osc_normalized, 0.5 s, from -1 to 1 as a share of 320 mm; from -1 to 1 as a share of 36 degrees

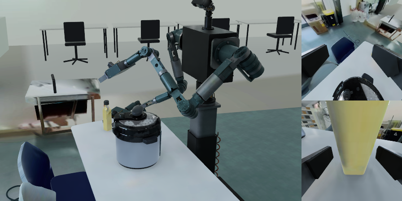R 490 -380 47, 84 49 -22, 50 -87 0, 78. L 571 -31 460, 57 -59 -57, -72 -70 0, 79. Camera 939 1680 966, -32 -88 -34, -94 34 0

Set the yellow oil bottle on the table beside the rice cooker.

[-0.021, -0.009, 0.023, -0.003, -0.009, 0.001, -1.00, 0.000, 0.000, 0.000, 0.000, 0.000, 0.000, -1.00]
